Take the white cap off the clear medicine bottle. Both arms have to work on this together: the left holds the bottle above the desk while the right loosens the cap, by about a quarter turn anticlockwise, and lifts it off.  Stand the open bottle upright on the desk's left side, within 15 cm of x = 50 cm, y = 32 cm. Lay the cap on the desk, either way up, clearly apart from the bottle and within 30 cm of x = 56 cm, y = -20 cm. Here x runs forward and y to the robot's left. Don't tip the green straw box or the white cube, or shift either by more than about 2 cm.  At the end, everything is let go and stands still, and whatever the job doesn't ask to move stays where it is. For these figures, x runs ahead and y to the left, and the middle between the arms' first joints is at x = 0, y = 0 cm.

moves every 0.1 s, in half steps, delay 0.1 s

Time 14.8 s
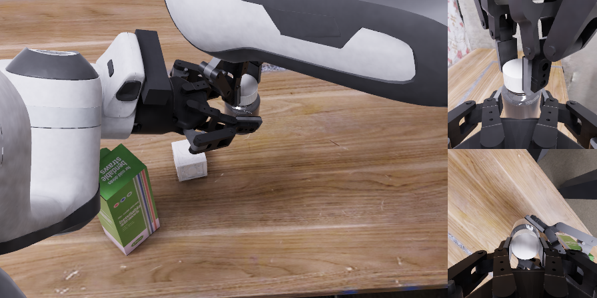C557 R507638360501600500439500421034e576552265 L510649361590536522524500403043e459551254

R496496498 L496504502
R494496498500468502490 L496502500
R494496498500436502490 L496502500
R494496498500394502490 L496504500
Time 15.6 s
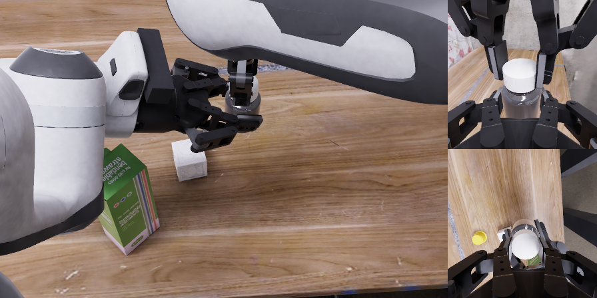C557 R506638361500600500519500402034e576552265 L510649361590537523525501403043e459551254

R496498496500380502490 L496504496
R496498496500370502490 L496502496
R496498496500358502490 L498502496
R496498496500356500490 L498502494
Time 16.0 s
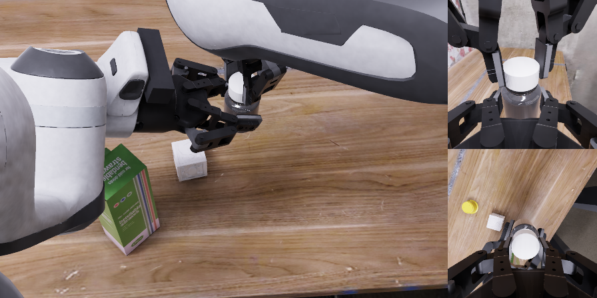C557 R506637361500600500573500432034e576552265 L509649362589538524526501403043e459551254

R498488494500396500490 L500500492
R498476494500438500490 L502498492
R500468494498468500490 L503498490
R500464494498482500490 L505498490
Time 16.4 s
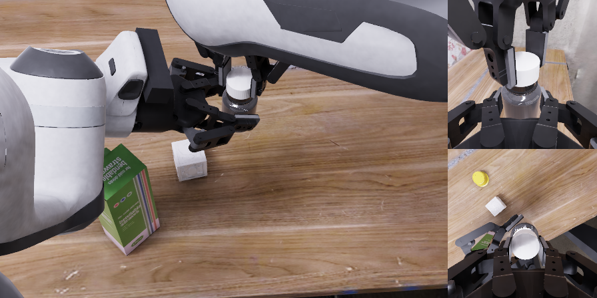C557 R506635361500600501591500458034e576552265 L509650362589538525526501404043e459551254

R500468492498488500490 L505498490
R502472492498492500490 L505498490
R507478490498494500490 L503498490
R508480492498494500490 L500498492
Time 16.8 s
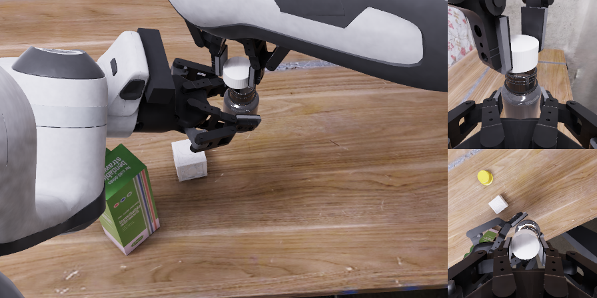C557 R505630361500600501591500460034e576552265 L509650362589538524526501403043e459551254

R508480492498494500490 L500498492
R509484490498494500490 L500498492
R509488490498494500490 L500498492
R509494490496494500490 L500498492
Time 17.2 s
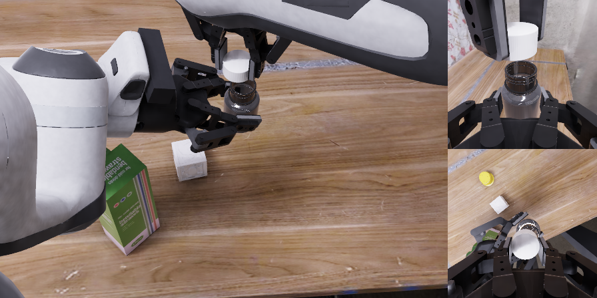C557 R505628361500600501591501460034e576552264 L509650362589538524526501403043e459551254

R511498491496494500490 L498498492
R509500490496494500490 L498498492
R509500490498494500490 L498496494
R507500490498494500490 L500496494
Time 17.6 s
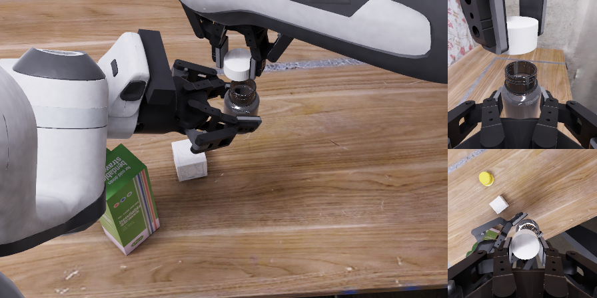C557 R505628361500600501591500460034e576552264 L509650362589538524526501403043e459551254

R507500490498494500490 L500494494
R507500490498494500490 L500494494
R509500490498494500490 L500494494
R509500490498494500490 L500494494
R508500492 L500494494
R508500492 L500494494
R506500492 L498494494
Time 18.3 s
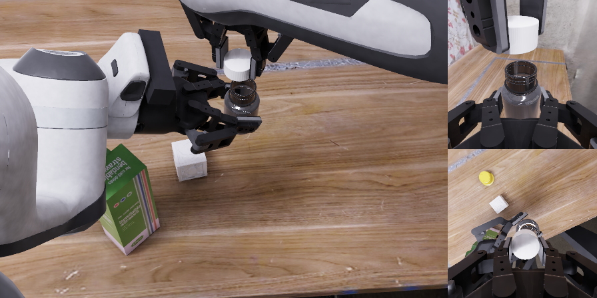C557 R505628361500600501592500461034e576552264 L509650362589538524526500404043e459551254

R507500490 L500494496
R530506502 L472494504
R553512511 L443496515
R573518518 L418496525
R567518514 L426496526
R565530512 L424500534
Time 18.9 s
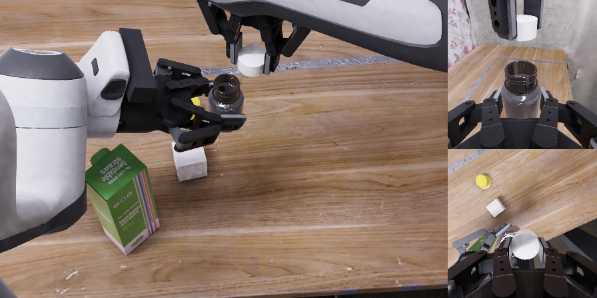C557 R512629364501600500592499461034e577552264 L501649363589537526528500404043e458551254

R561540511 L424506538498506500490
R561550513 L416510541498508500490
R549544511 L430514538498506502490
R545554511 L426516540498506504490
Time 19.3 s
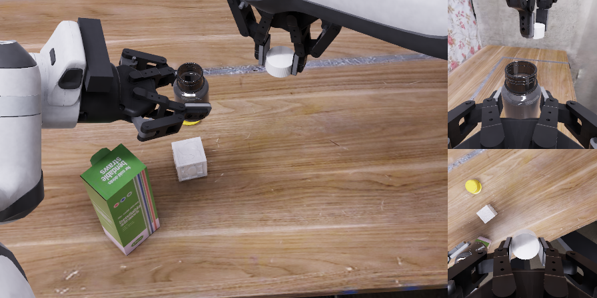C557 R521635367501600499592498461034e578552265 L488648367589536526528500404043e457552258

R542560508 L422514540498506504490
R543572510 L413512543500508502490
R536560508 L426512538500508502490
R534568508 L422516538500508504490
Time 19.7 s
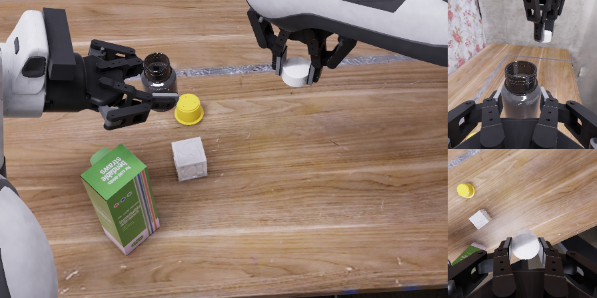C557 R526643369501600499592499461034e579552266 L478647371589536526529499404043e457554265

R530574510 L420520540500508504490
R529584512 L412522541500508504490
R526570509 L426522534500508504490
R525574511 L422532534500508504490
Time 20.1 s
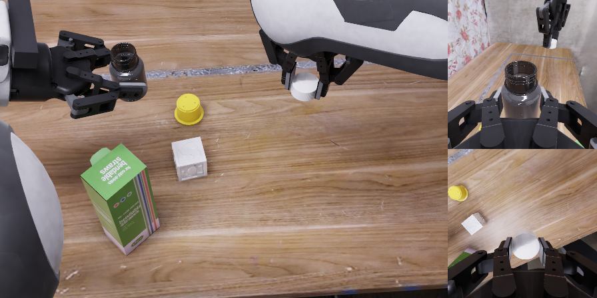C557 R529651370500600499592499461034e579552267 L468648375589536527529499404043e456556271

R523578511 L422540536502510504490
R523586511 L414548537502510504490
R522572509 L428544532502510506490
R520576507 L432558532502510506490
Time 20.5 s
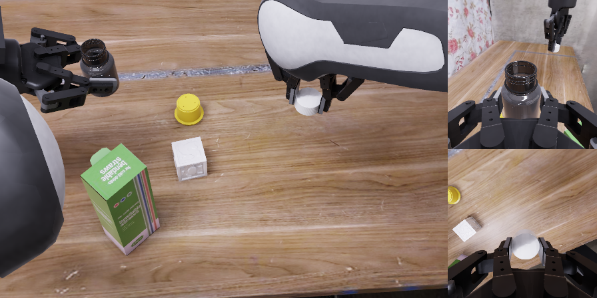C557 R531661371501600499592499460034e579553271 L457651379589536527530498404043e454560279

R518578507 L436568530502510506490
R518588507 L432578532502510504490
R516572505 L444566527502510502490
R516576505 L452576525504510502490
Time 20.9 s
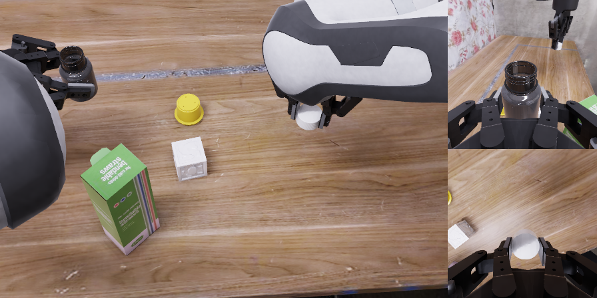C557 R533672371501600499592499461034e578555277 L448660381589537526529498404043e451566288

R514578507 L460584526504508502490
R514588507 L464596528504508500490
R512574505 L474578527504506500490
R510578505 L481586525506506498490
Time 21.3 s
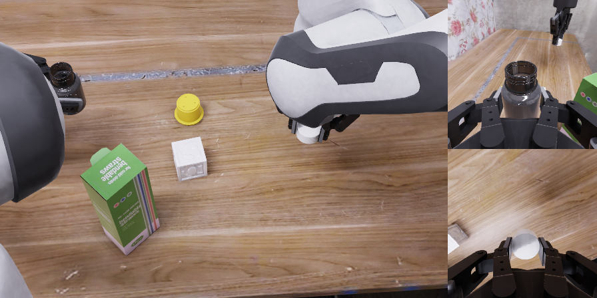C557 R534681372500600499593499462034e578556282 L443670382589538525528497404043e449572295

R508580504 L485590523506506498490
R508586504 L489600521506506498490
R506572502 L489582519506506500490
R506576500 L491588518506506500490
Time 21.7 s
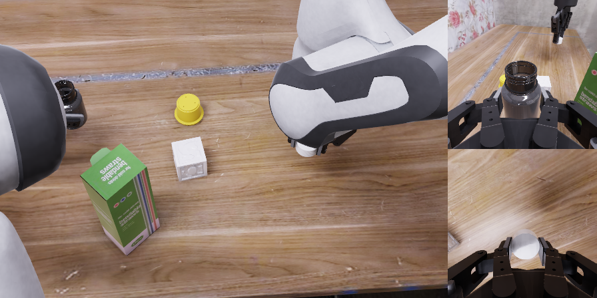C557 R535693372500600499593499463034e577560289 L442683383589538524527497404043e446579301

R504578500 L493592518506506500490
R502586500 L495602518506504500490
R502572500 L493588518506504500490
R500568500 L493588518506504502490
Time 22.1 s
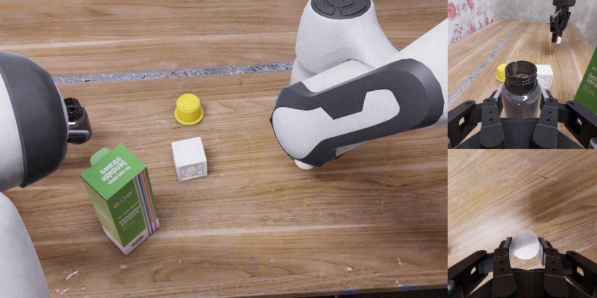C557 R535703372501600499593499463034e576563295 L442693383590537523526497404043e444586306

R500560500 L491582520506504502490
R498554502 L491576520506502504490
R498548502 L493572520506502504490
R498540504 L493564520506502504490
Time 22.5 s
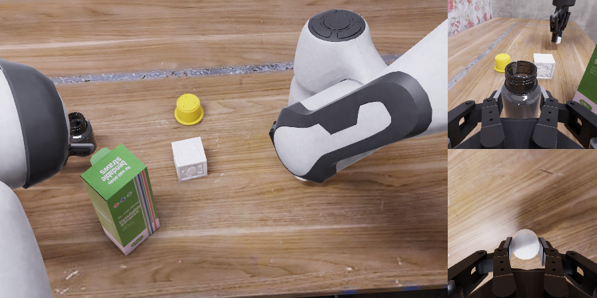C557 R535710371501600499593499463034e575566299 L442701383590536523526496403043e443591309

R498534506 L493556520506502504490
R498530506 L493550518508502504490
R498526508 L491546518508502504490
R498526508 L493544518506502504490
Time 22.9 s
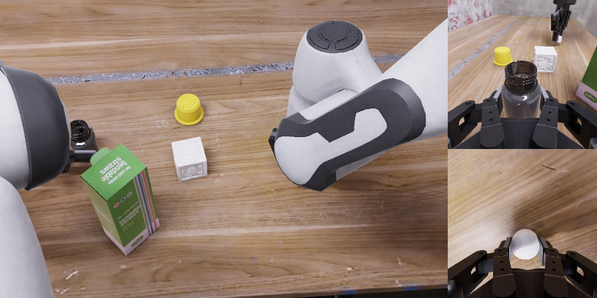C557 R535713371501600499593499463034e575568301 L442705383590536523526497403043e442595311

R498526506 L493544518506502504490
R498526506 L493544516506502504490
R498522506 L493542516506500504490
R498518506 L493536516506500504490
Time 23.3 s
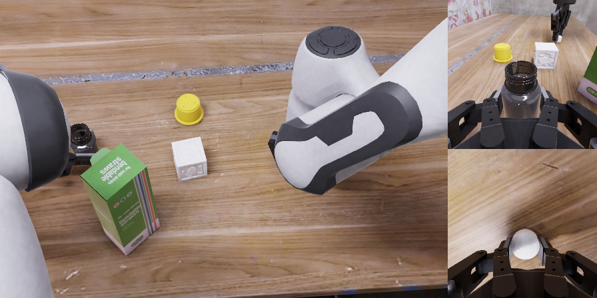C557 R535715371501600499593499463034e574569302 L442708383590536523526496403043e441596311

R498514506 L493530516506500504490
R498510506 L493526516506502504490
R498508506 L493524516508502504490
R498508506 L495522514506502504490
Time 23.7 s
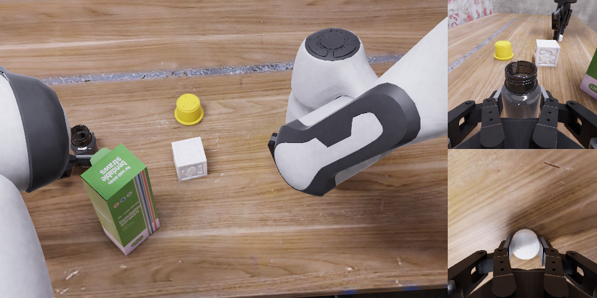C557 R535715372501600499593499463034e574570303 L442709384590536523526498403043e441597312

R498508506 L495520510504502504490
R498510506 L498518508
R498510504 L498516508
R500508502 L498516508
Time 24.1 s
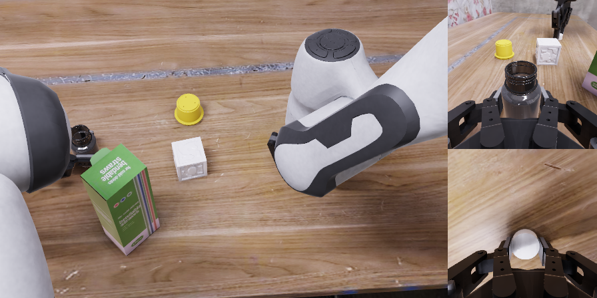C557 R535716372500600500593499462034e574570303 L442710384590537523525498403043e441598312

R500506502 L498516508
R500506502 L498516508
R500506502 L498516506
R500506502 L498516506
R500506502 L498516506
R500506502 L498514506
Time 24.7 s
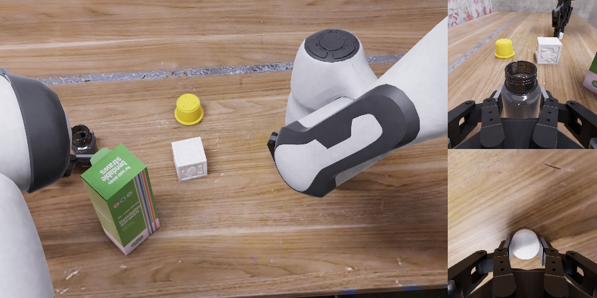C557 R535716372500600500593499462034e574570303 L442710384590537523525498403043e441598312

R500506502 L498512506
R500506502 L498510506
R500506502 L500510504
R500506502 L500508504
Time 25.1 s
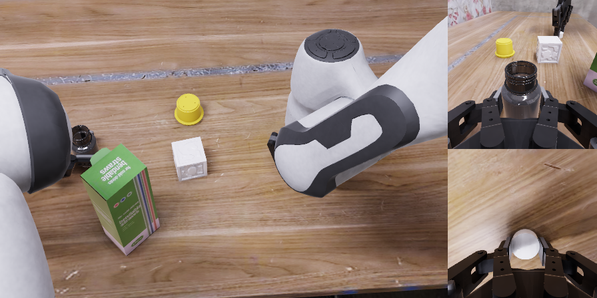C557 R535716372501600500593499462034e574570303 L441711385590537523525499403043e441599313

R500506502 L500508502
R500506502 L500506502
R500506502 L500506502
R500506502 L500506500
R500506502 L500506500
R500506502 L500506500
R500506502 L500506500
R500506502 L500506500
R500506502 L500506500
R500506502 L500506500
R500506502 L500506500
R500506502500500502526 L500506500500500500527
R500506502500500502526 L500504500500500500527
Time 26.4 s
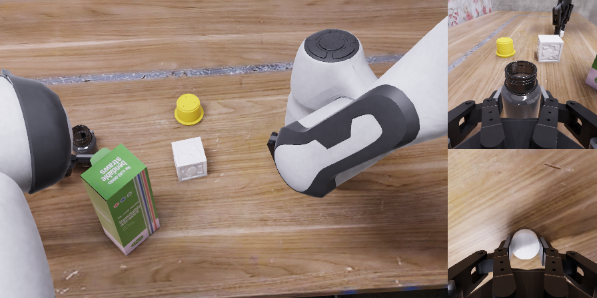C557 R535716372501600500592499462034e574570303 L441711385590537523525500403043e441599313

R500506502500500502526 L500504500500500500527
R500506500500500500519 L500502500500500500521
R500502500500500500511 L500496500500500500512
L500492502
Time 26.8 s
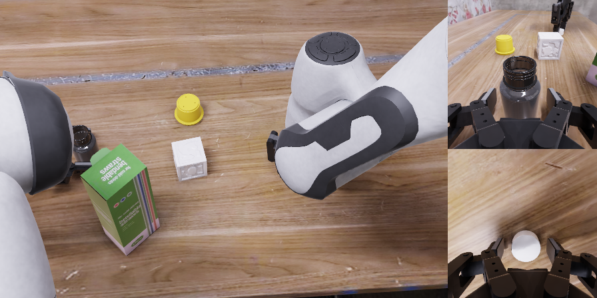C557 R535717372500600500592500462060e574570304 L441713385590538523525499403070e441600313

R500496500 L500490502
R500494500 L502490502
R500494500 L502490502
R500494500 L502490502
R500494500 L502490502
R500494500 L502490502
R500494498 L502490502
R500472498498500500512 L484478495500500500515
R500450496498500500512 L469466490500500500515
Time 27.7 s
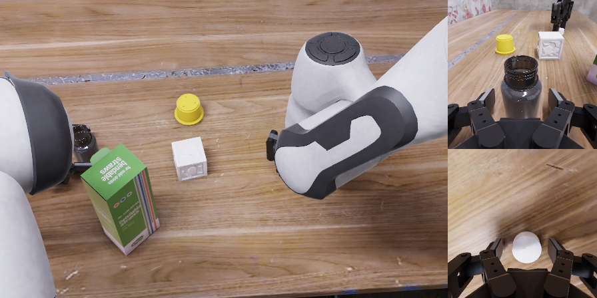C557 R535717373500600500592501462062e574570303 L441713385590538523525500403073e440600313

R502412496498500500522 L441442483500500500512
R503378490498500500514 L417422471
R505366486496500500513 L414414463
R507370482496498500505 L418414459496504496500
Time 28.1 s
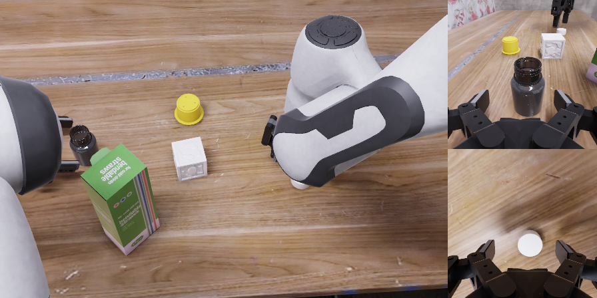C557 R534703375500600502592501460085e575565297 L430705385589539526527503404085e437598311

R509408476494496500500 L448436467494504496500
R511448475494496500500 L478460473492504496500
R512480473494496500500 L499478478492506496500
R512498471492496502500 L509486478492506496500
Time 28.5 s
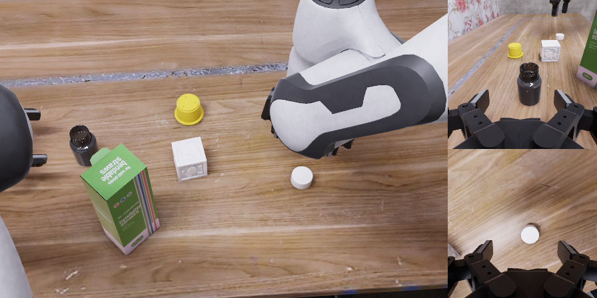C557 R534694376501600503592501460085e576561291 L424700383588538527528504404085e434595308

R510500472492496502500 L511488479492506496500
R507498476494496502500 L509488478492506498500
R505496478494496502500 L509488478492506498500
R505494478494496502500 L507488478492506498500
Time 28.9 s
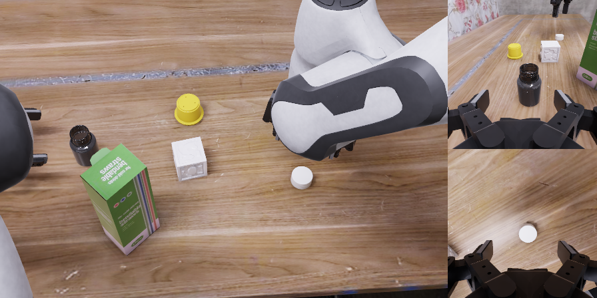C557 R534695375501600502592500461085e577561291 L425700383589538527527503404085e434595308

R505494478494496502500 L507488478492506498500
R505494478494496502500 L507488478492506498500
R505494478494496502500 L507488478492506498500
R505494478494496502500 L507488478492506498500
R507494482 L505488482492504498500
R507494486 L503488488494502498500
R504494492 L500490492
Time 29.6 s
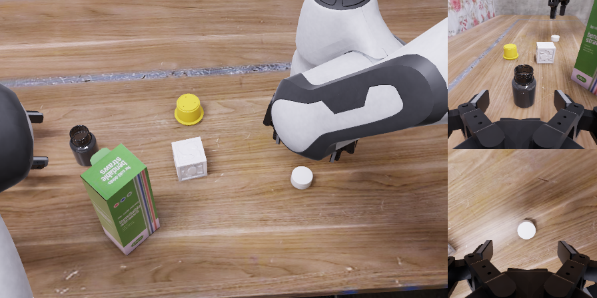C557 R535695373500600500593500462085e577561290 L425699382590538524525500403085e434595308

R502494494 L498492494
R500496496 L498494494
R500496496 L498496494
R502496496 L498496494
R502498496 L498496494
R502498496 L498496496
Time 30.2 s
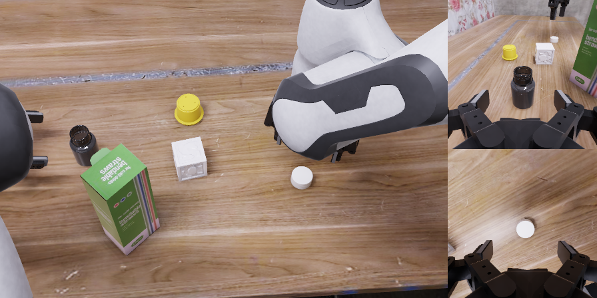C557 R535694373500600500593500462085e577560290 L425699381590538523525500403085e434595308

R502496496 L498496496
R502496498
R502496498
R502496498
R500496498
R500496496
R500498498
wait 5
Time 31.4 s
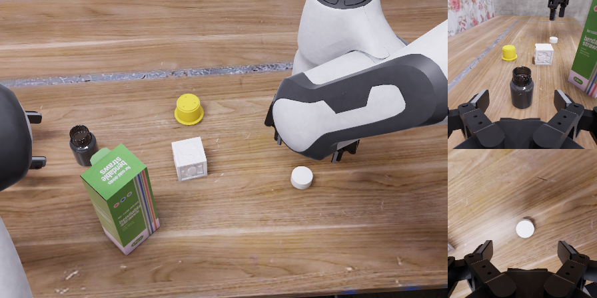C557 R535694373500600500593500462085e577560290 L425698381590537523525499403085e434595308

hold
hold
hold
hold
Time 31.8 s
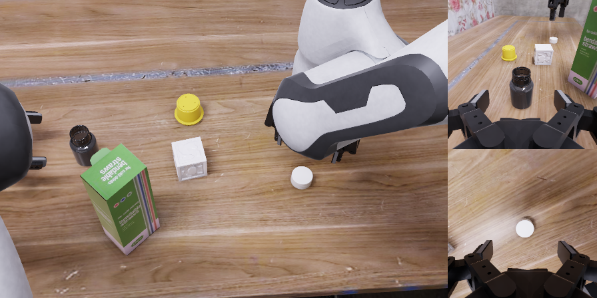C557 R535694372500600500593500462085e577560290 L425698381590537523525499403085e434594308

done
